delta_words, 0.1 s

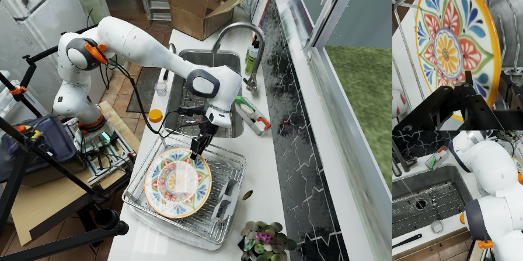R -9 710 374, -37 78 -50, 49 62 61, 36. Camera 849, -1 82 57, 100 1 0

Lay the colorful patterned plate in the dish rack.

R left 7 down 10 away 5 tipaway 4 ccw 1 tipright 3 open 1
